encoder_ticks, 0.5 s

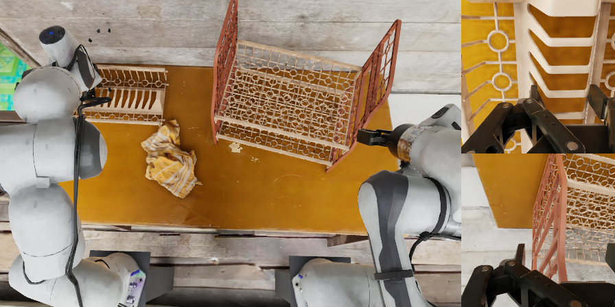R joints -3 -63 -9 -159 -4 127 -8, 353 -391 399, 50 -1 -87, 1 100 0, 88. L joints -15 32 28 -111 -19 140 113, 617 459 68, 2 4 -100, 100 -1 1, 59. Camera 54 -43 1131, 31 1 -95, 3 -100 -1
2017,1330,1951,235,2002,3488,1961,88,1872,2409,2369,788,1827,3637,3334,59

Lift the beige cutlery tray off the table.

2017,1330,1951,235,2002,3488,1961,88,1847,2311,2405,813,1908,3519,3286,19
